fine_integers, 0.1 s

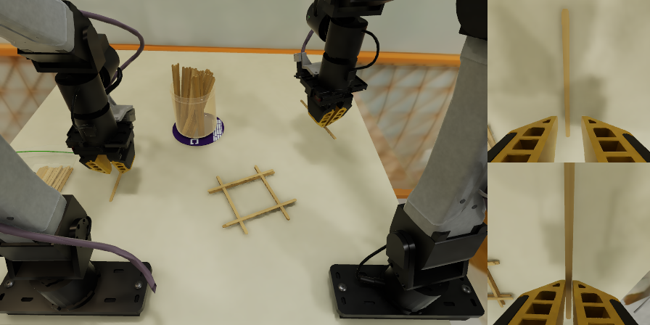R 309 -161 84, -2 -1 -100, 36 -93 0, 4. L 216 237 36, 0 0 -100, 1 -100 0, 20. Camera -165 7 454, 69 -2 -72, 0 -100 3
30944,-16080,8354,30868,5715,-266,421,21614,23712,3628,-31408,-232,59,1972

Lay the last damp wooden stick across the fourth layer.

24380,-11542,8233,30841,5849,-247,176,21227,23615,2640,-31413,-267,220,1972
